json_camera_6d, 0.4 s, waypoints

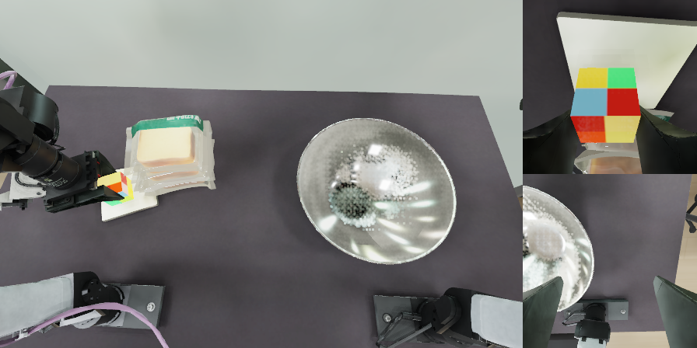R 376 -93 307, 6 -6 100, 100 5 -5, 87. L -316 30 540, 5 43 90, -33 -85 42, 48. Camera 561, -2 -39 -92
{"right": {"position": [0.376, -0.093, 0.307], "rotation": [0.043, -0.997, -0.059, 0.997, 0.046, -0.055], "gripper": 0.087}, "left": {"position": [-0.316, 0.030, 0.540], "rotation": [-0.943, 0.316, -0.101, -0.328, -0.847, 0.417], "gripper": 0.048}}

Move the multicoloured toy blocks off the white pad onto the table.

{"right": {"position": [0.376, -0.093, 0.307], "rotation": [0.043, -0.997, -0.060, 0.997, 0.046, -0.055], "gripper": 0.087}, "left": {"position": [-0.316, -0.132, 0.593], "rotation": [-0.929, 0.354, -0.109, -0.368, -0.856, 0.363], "gripper": 0.004}}
